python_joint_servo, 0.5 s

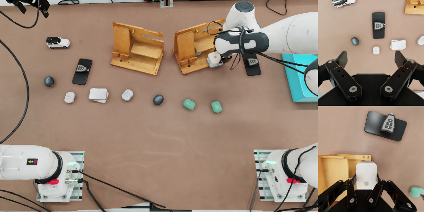R joints 30 27 -6 -115 6 143 90, 556 -270 66, 1 2 -100, -95 -32 -2, 66. L joints 0 -2 -2 -101 3 96 10, 541 508 419, -4 6 -100, -23 -97 -5, 88. Camera -48 26 1045, 32 2 -95, -1 -100 -3
right.servo_j([0.519, 0.468, -0.106, -2.010, 0.110, 2.503, 1.572])
right.gripper.move(0.066)
left.servo_j([0.000, -0.035, -0.036, -1.756, 0.052, 1.683, 0.169])
left.gripper.move(0.088)

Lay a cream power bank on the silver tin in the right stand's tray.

right.servo_j([0.532, 0.505, -0.113, -1.977, 0.098, 2.481, 1.615])
right.gripper.move(0.026)
